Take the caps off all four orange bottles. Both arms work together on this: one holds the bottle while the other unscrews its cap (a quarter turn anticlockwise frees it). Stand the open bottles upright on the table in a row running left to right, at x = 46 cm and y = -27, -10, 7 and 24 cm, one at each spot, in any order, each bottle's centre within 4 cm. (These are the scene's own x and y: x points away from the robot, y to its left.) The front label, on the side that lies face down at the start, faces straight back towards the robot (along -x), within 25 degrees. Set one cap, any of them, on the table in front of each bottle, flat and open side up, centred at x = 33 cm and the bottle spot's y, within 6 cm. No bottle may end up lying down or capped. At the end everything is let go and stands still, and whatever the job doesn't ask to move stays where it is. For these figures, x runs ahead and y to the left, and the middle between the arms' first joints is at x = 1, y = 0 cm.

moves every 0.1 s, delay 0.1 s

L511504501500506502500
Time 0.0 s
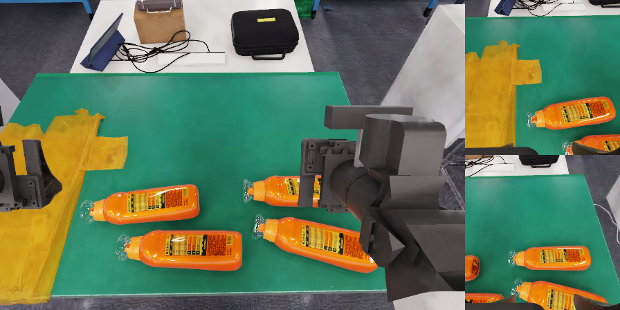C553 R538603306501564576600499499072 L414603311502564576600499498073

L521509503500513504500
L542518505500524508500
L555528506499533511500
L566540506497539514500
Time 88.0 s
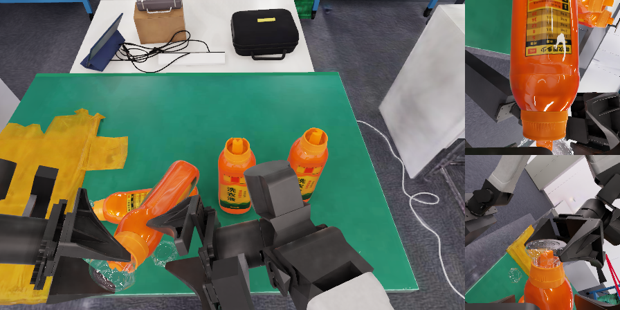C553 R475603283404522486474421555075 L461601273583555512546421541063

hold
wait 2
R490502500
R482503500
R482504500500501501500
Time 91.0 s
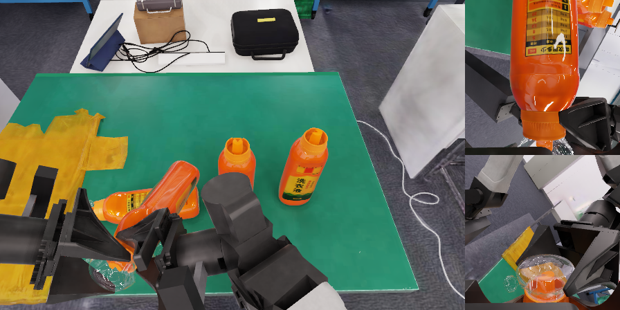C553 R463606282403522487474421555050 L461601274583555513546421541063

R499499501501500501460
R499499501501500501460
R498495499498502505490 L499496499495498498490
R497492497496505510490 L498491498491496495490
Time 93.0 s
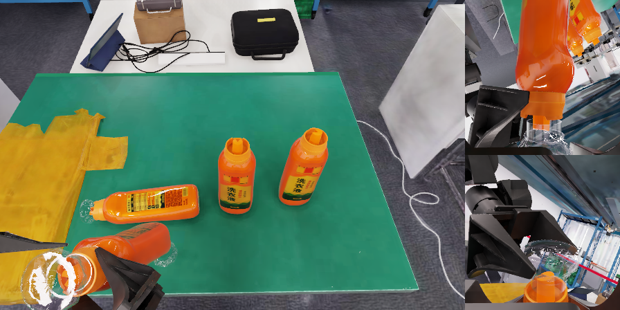C553 R453594271422467553562462568049 L456579264586540531487459590063

R499485502500501503490 L499476492494500497490
R499484502501500503490 L500488496493501497490
R499486502 L500498500493501498490
R500490501 L499498502494501498490
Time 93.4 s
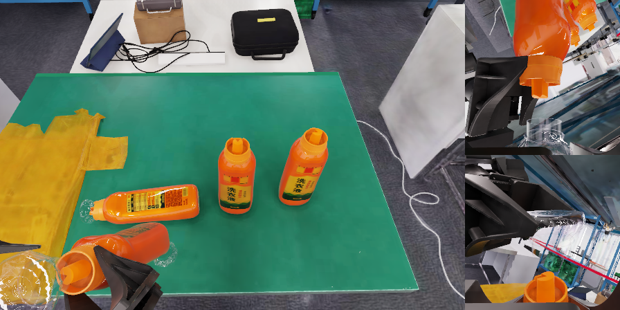C553 R453592271423466554564463568049 L456571261587538531486458590063

R500495500 L499497502496500498490
R501498500 L499497502497500498490
R501497500 L500496501
R501497500 L500496501
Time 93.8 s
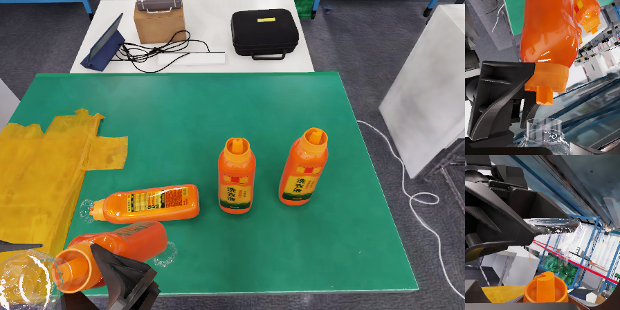C553 R453591271423466554564463568049 L456572261587539530485462591063

R501496500 L500497501
R501496499
R501496499
R500497499
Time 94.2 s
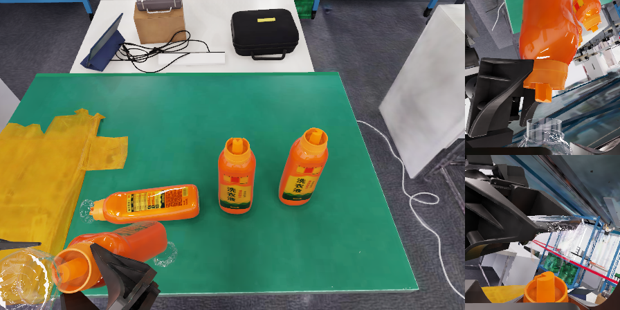C553 R453591271423466554564463568049 L456571261588538530485462591063

hold
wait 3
R506502503500501500490 L501502503504502501490
R513503507499502500490 L503503505508504502490
R527508513498504500490 L507507510517508504490
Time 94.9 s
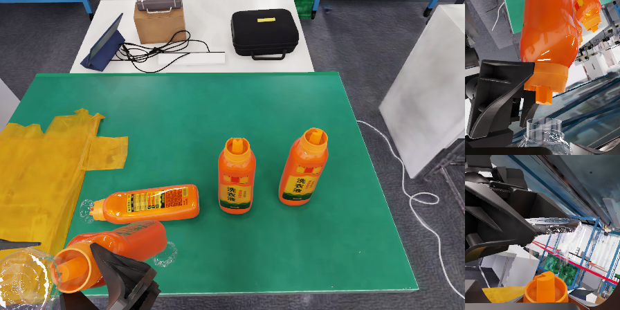C553 R453590272423465554564464567049 L456571261588538529486462592063

R539516518496505498490 L510510514526512505490
R548526522494506496490 L515518519534516507490
R550533524492507494490 L517525523539518508490
R550535525491507493490 L522532525544519509490
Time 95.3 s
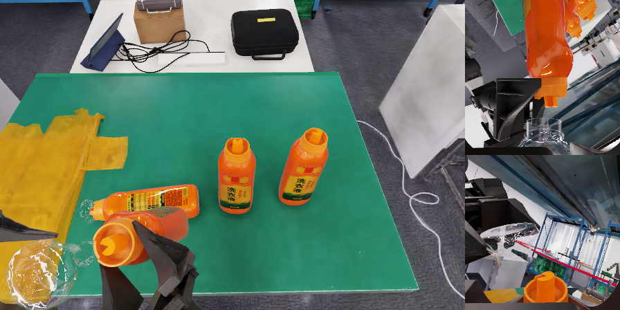C553 R467586279431461560572467561049 L459573265590536525498446584063

R550535524490506493490 L525535526548518509490
R549534523488506493490 L529539527551518509490
R547534522487505494490 L531540529553517508490
R543534520486505495490 L536543532554516506490
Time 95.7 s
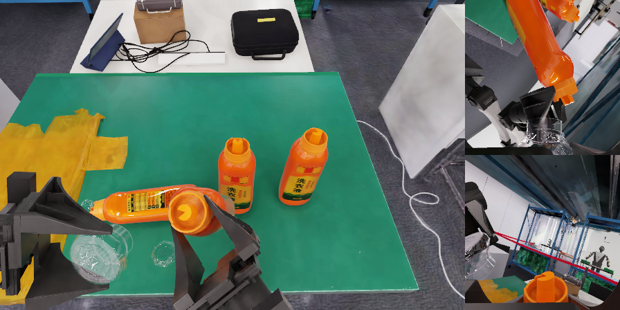C553 R487587289440462571580469551049 L467582273592534517518421558063

R542534519485505496490 L540547533554515505490
R540531518485505497490 L546549533555515504490
R541525517486505499490 L550549533556514503490
R541518517487505500490 L555550533556513501490
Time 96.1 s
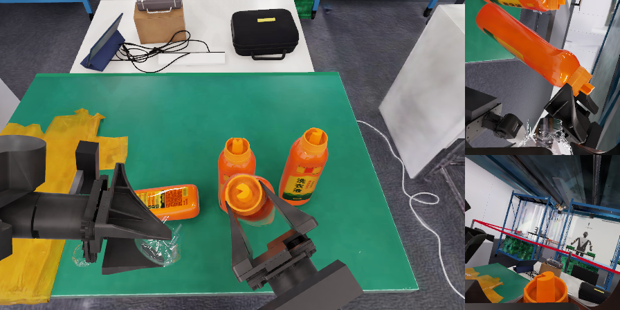C553 R505590296450470581586472543049 L480595281594531512530406515063

R541510516489505502490 L558551532556512499490
R540502515491505503490 L561552532556512497490
R540501515491505504490 L563552531556511496490
R541504516490505504490 L564552530556511494490
